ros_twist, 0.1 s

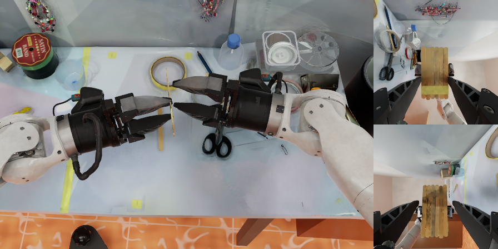R 437 -14 189, 18 98 0, 0 0 -100, 77. L 408 14 188, 35 -94 2, -1 2 100, 57. Camera 101 -43 814, 42 2 -91, 6 -100 0

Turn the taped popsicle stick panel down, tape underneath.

right_twist: {linear: {x: 0.005, y: 0.028, z: -0.001}, angular: {x: 0.00, y: 0.00, z: 0.00}}
right_gripper: {position: 0.076}
left_twist: {linear: {x: 0.000, y: 0.000, z: 0.000}, angular: {x: 0.00, y: 0.00, z: 0.00}}
left_gripper: {position: 0.050}
